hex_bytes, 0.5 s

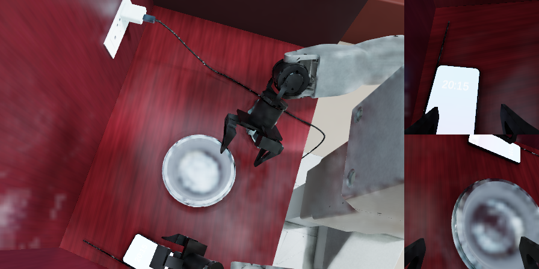R 89 708 185, -43 65 -63, -90 -32 28, 88. L -91 758 -30, -74 62 28, 36 0 93, 59. Camera 835, 0 95 32, 100 0 0

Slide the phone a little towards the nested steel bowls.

5A77335827638BCAD100A72A7D08A382771B7C8816
